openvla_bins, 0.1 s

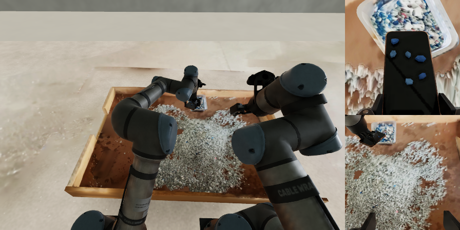R 289 -3 648, 2 24 97, 100 1 -2, 88. L 125 -63 1119, 9 55 83, 88 35 -32, 73. Camera 901, 1 -67 -74

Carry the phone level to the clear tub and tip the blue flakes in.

128 128 128 128 128 128 255 129 126 128 123 126 129 96
